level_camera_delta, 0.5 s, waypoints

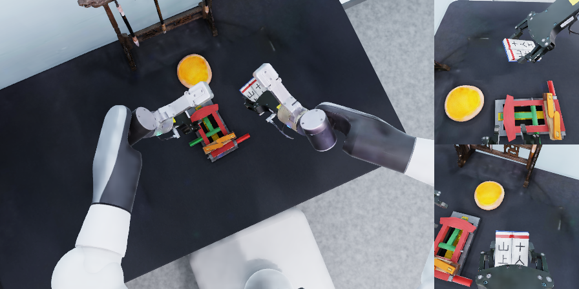R 106 1171 280, -47 71 52, 74 0 67, 59. L -65 1185 220, 46 84 27, 49 1 -87, 40. Camera 1274, 0 99 12, 100 0 0

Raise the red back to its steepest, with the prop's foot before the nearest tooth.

R533469455529501527460 L499500500500500500501
